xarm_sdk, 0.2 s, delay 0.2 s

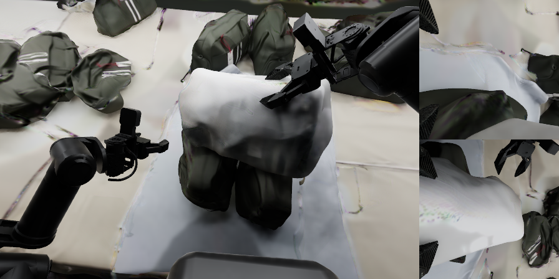R 574 -67 497, 13 65 -75, 98 -19 0, 75. L 502 289 290, 69 -9 -72, -15 -99 -2, 95. Camera 143 36 957, 49 6 -87, 11 -99 0
right.set_servo_cartesian([573.5, -67.1, 497.4, 179.7, -41.7, 79.2])
right.set_gripper_position(675)
left.set_servo_cartesian([502.2, 289.1, 289.6, -178.1, -43.9, -9.7])
left.set_gripper_position(850)

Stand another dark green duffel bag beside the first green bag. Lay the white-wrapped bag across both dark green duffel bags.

right.set_servo_cartesian([571.7, -72.6, 507.6, 180.4, -41.3, 78.6])
right.set_gripper_position(847)
left.set_servo_cartesian([502.1, 288.8, 289.7, -178.2, -44.0, -9.7])
